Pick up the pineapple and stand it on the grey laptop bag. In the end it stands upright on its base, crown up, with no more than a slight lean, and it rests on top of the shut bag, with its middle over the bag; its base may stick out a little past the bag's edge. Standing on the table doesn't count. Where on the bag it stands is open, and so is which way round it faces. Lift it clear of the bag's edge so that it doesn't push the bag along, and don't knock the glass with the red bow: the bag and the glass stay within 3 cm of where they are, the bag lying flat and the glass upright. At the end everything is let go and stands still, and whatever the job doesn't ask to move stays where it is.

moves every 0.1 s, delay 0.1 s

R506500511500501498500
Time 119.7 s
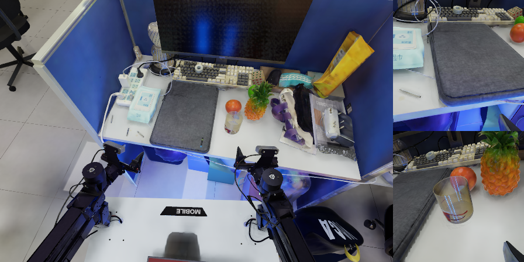C558 R552685349484520597596526510088 L438688349543524587590488458088

R511500522500502496500
R517495538503503494500
R520490549506502493500
R522483556509503491500
R520480557510502490500
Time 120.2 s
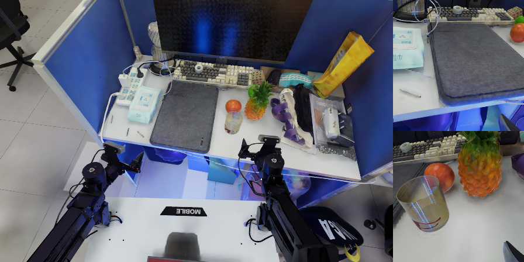C558 R561690363493528596598518501088 L438688349543524587590488458088

R518484558508503490500
R517488558506504490500
R513491551505504491500
R510492543504504492500
R505494530503503494500
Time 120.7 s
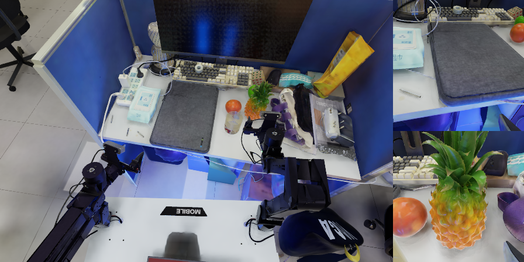C558 R569688389503523597600505496088 L438688349543524587590488458088

R503495522503502496500
R500496511502501498500
R499495504
R499495501
R499496501
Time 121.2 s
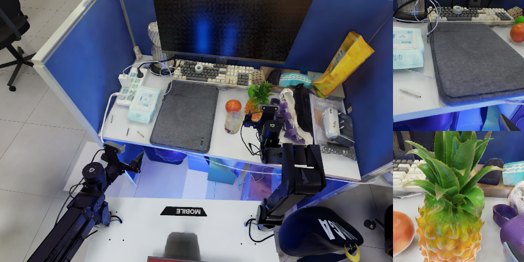C558 R571688396506522597600500493088 L438688349543524587590488458088

R499495501
R499495501
R500496501
R500497500
hold
hold
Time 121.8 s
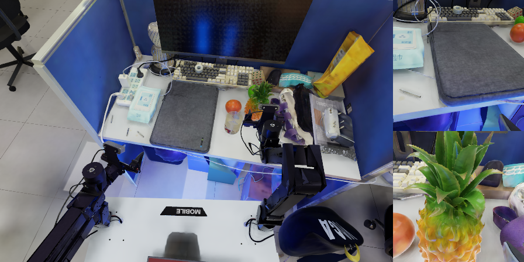C558 R571687396506521598600500493088 L438688349543524587590488458088

hold
hold
R500500512
R501500524
R501502535
R501504539
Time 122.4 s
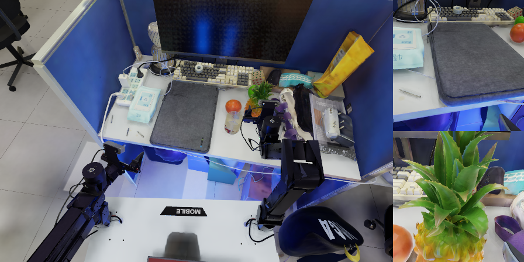C558 R571685404506519598600500493088 L438688349543524587590488458088

R501505534
R501506527
R500506519498500500460
R500506513498500500460
R500505506498500500460
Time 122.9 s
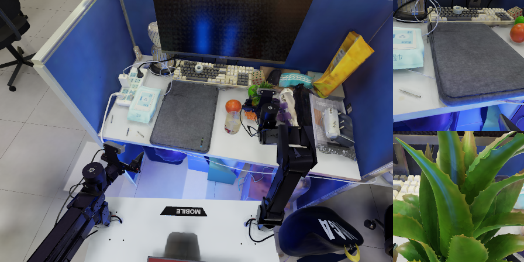C558 R572686417506519598600500494056 L438688349543524587590488458088

R500505502498500500460
R500504500498500500460
R500504500499500500472
R500505499498500500480
R500505499498500500481
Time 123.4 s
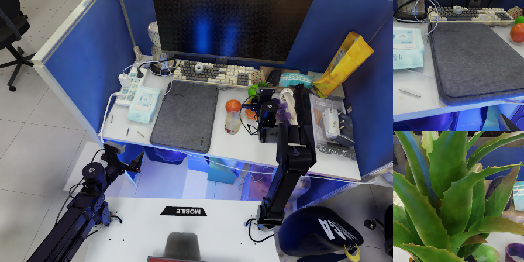C558 R572686417506519598600500494020 L438688349543524587590488458088

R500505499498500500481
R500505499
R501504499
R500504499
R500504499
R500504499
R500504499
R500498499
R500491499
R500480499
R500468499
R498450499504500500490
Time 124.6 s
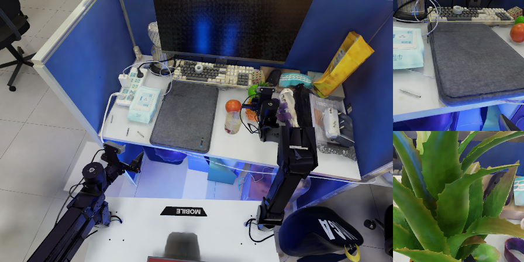C558 R572685416506527596600500494020 L438688349543524587590488458088

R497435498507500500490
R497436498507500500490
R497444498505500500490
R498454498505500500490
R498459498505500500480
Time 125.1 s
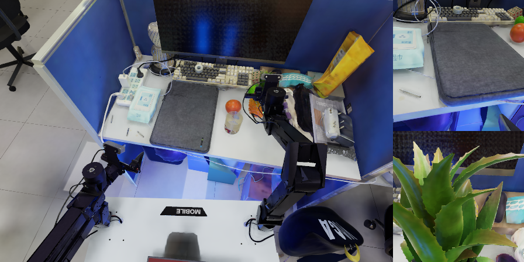C558 R571664414506525597600499494022 L438688349543524587590488458088

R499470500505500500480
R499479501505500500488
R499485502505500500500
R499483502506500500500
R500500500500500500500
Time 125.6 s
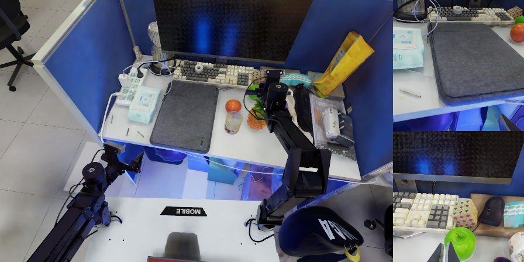C558 R571661414506526596600499494000 L438688349543524587590488458088

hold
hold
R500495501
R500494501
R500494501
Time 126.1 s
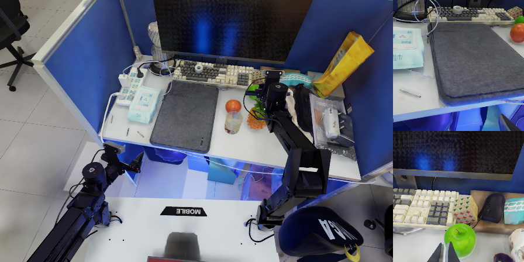C558 R571662414506528596600499494000 L438688349543524587590488458088

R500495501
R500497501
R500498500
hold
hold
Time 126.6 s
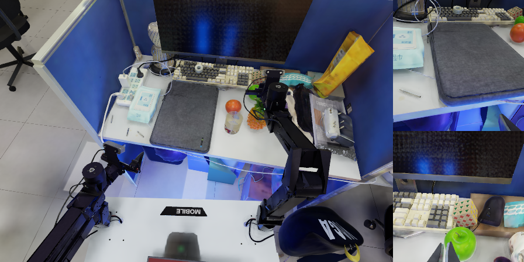C558 R571661414506526596600499494000 L438688349543524587590488458088

hold
R500495492
R500491485
R500486472501500500540
R500487463501500500540
R502493452501501500540
R503498445501501500540
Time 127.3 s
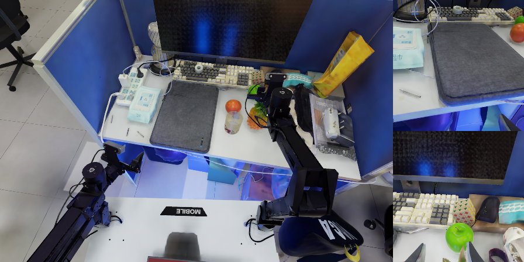C558 R570655400506523597600499494043 L438688349543524587590488458088

R505517450501501500540
R505533457501500500530
R502550476501499500514
R499552491503499500500
R498545500504499500500
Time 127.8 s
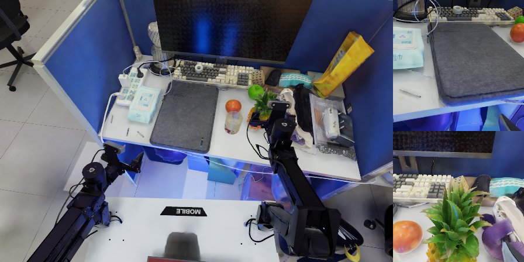C558 R572673382508523597600500492087 L438688349543524587590488458088

R498535502505500500500
R499521502505500500500
R500514502504500500500
R500505502
hold
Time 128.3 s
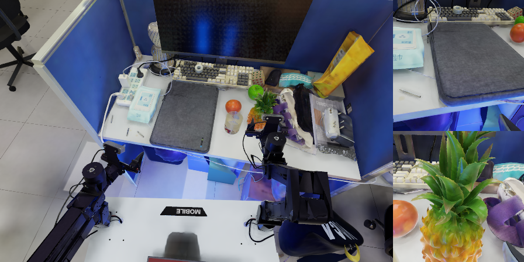C558 R572685382508518598600499492087 L438688349543524587590488458088

hold
hold
R500502500
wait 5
R500501508
R501501517
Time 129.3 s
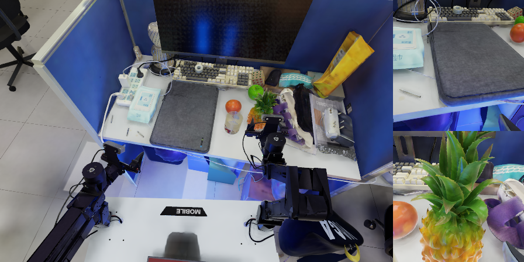C558 R572685383508518598600499492087 L438688349543524587590488458088

R502499525
R502497529
R501498533
R501498536
R501498530
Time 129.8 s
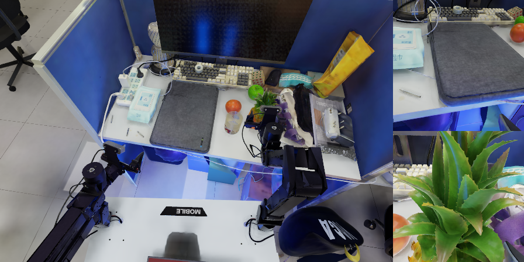C558 R573686397508518598600499492087 L438688349543524587590488458088

R501498522
R500499514500500500460
R500500509499499500460
R500500505499500500460
R499500502500499500460
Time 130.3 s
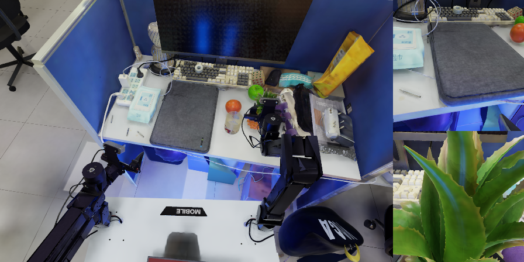C558 R573686404508518598600499492043 L438688349543524587590488458088

R500500501500500500460
R499500501500500500473
R500500500500500500480
R501500500500500500481
R500500500500500500482
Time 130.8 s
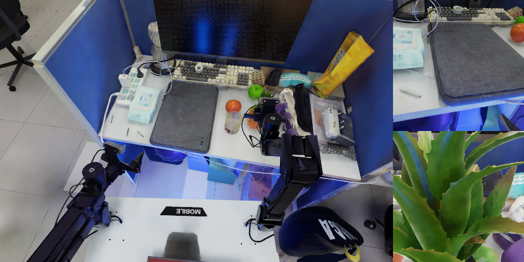C558 R573686404508518598600500492020 L438688349543524587590488458088

hold
R500495500
R500490500
R499479500
R499468501
R499468501
R499474500
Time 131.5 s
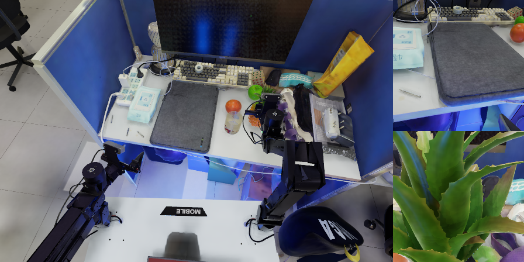C558 R573678404508518598600500492019 L438688349543524587590488458088

R500486500
R500492500
R500496500
R499495500
R499494500
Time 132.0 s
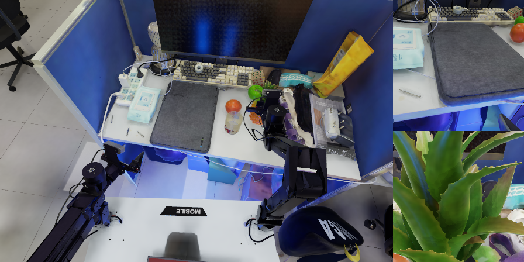C558 R573675404508519598600500492019 L438688349543524587590488458088

R500494500
R500495500
R500497500
R500497500
R500498500
hold
R499491501500499500490
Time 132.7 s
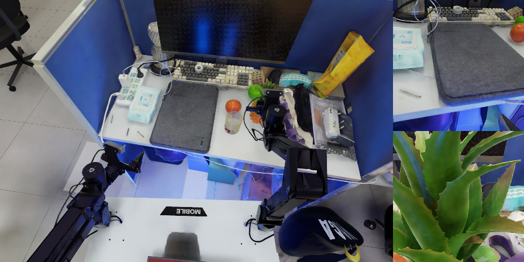C558 R573674404508519598600500492019 L438688349543524587590488458088

R499485501500498500490
R495475502499495501490
R490472502498493501490
R477470504498491502490
R465471506497490502490
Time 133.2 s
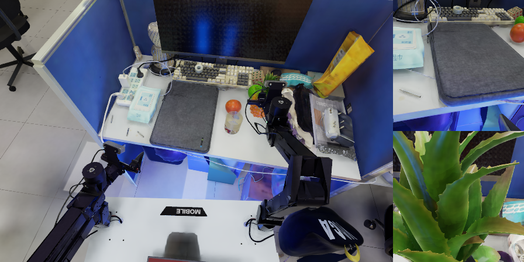C558 R570660406502516599600501498019 L438688349543524587590488458088

R452483507497489503490
R447493508497489503490
R446503508497490502490
R447506509497491502490
R447506509497492502490
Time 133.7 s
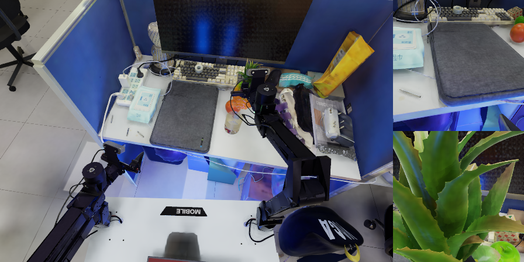C558 R545654411484518597599503516019 L438688349543524587590488458088

R447504510498492502490
R447505510498492502490
R447506510498491502490
R447510509498491503490
R448514509498491503490
